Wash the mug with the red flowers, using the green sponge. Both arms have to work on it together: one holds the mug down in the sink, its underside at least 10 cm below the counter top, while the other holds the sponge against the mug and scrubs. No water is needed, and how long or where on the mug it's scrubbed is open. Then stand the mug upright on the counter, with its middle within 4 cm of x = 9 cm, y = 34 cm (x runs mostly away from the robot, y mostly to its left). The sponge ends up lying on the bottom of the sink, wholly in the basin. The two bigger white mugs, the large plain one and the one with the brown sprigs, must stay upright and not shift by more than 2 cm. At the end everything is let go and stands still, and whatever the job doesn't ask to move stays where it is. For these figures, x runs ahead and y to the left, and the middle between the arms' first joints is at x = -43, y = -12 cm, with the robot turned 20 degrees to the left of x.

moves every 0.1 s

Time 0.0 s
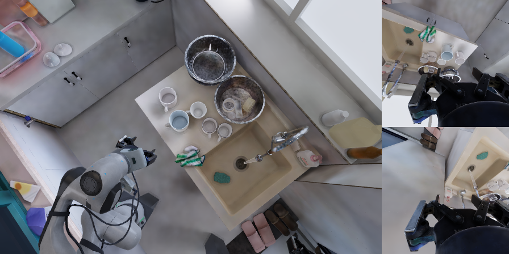C580 R607754186527588540414503551088e519713063 L453754276525588541415499553088e388713141

R494509506498496500500 L504504505499501500500
R489519511496493499500 L507509509498501501500
R483529518495488499500 L512514515497502501494
R479534523494486498500 L516517520496502502494
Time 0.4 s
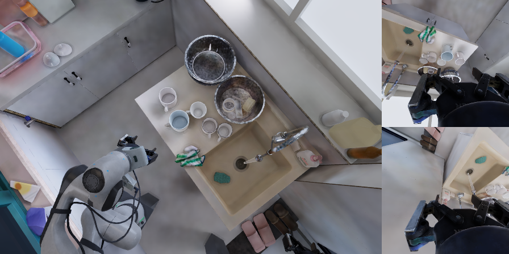C580 R603759188524589538411504545088e522711064 L454757278524589539415499553085e389711144

R479536525494484498500 L519518522495503502495
R479537526494484497500 L521518524494503502495
R479537526494484497500 L522516526494504502495
R479537526495483497500 L522516528494504501495
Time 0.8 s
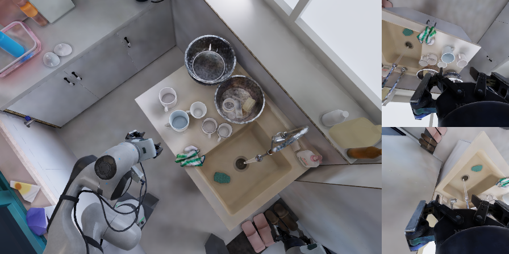C580 R596771195519592536405508530088e528707066 L458763283522591535417499555077e392703152

R486526519496488498500 L517510522495503500500
R486525519496487498500 L517511522495503500500
R485527520496486498500 L519511523495503500500
R482531524496484498500 L521513524494504500500
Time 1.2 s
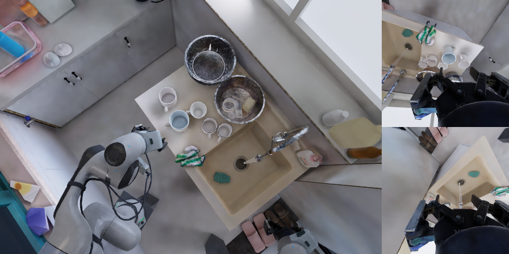C580 R591780200515593533402510517088e534701071 L462768289521593530418500557077e396696162

R486525519497488498500 L518509520495503499500
R485527520497488499500 L519511522495503500491
R484529521497486499500 L520512523495503500491
R481533524497484499500 L522514525495504500492
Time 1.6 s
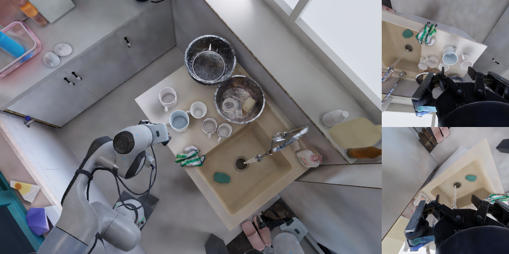C580 R586788205512594531401511504088e539696077 L466773294520595526419501558068e401691172

R485526519498488500500 L518511521496503499500
R485528520498488500500 L518512522495503499496
R484529521498486501500 L519513523495503499495
R481532524498484501500 L521514525494504500500
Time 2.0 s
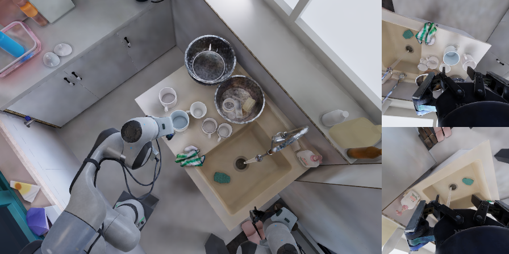C580 R581797210509595529401512491088e545692087 L470777299519596521420503560064e406688181

R486525520498488501500 L518510521496503499500
R485527521498488502500 L519512523495503500495
R484527524498487502500 L520514524495503500495
R481531528498484502500 L522515526495503500500
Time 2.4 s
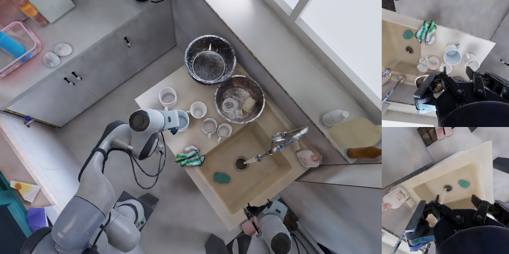C580 R575806214504596526403510477088e550688097 L475782304518597517422504562059e411687191

R486523524499488501500 L518512521496503499500
R487526525499488501495 L518513522495503499500
R486528526499487501495 L519513523495503499500
R483532528498485502500 L520515525494503500500
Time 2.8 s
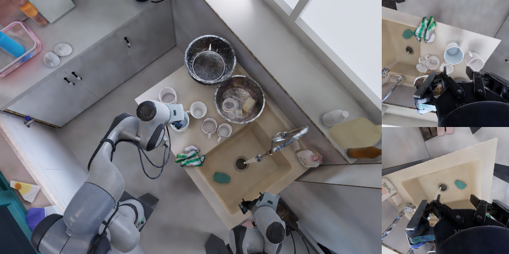C580 R570815219500597524407509464083e553687110 L479787310518598512423506563059e418686200

R488525523499489501500 L517511520495503500500
R488528524499488501500 L518513520495503500491
R488531525499487501500 L519514521494503500491
R485535526499485501500 L520515522494503500491
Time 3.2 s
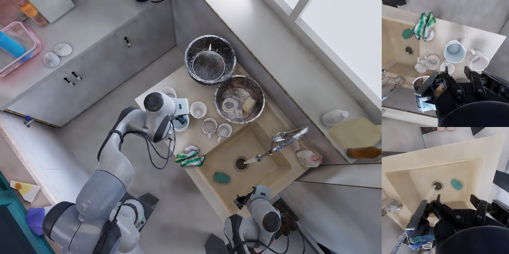C580 R565824224494597522412505452083e554687124 L483792315517598508424508565050e424688208

R490527522500489500500 L516511519495503500500
R491530523500488500500 L517513520495503500495
R490533523500487500500 L518515520494503500500
R489537525500485500500 L520517522494503500500
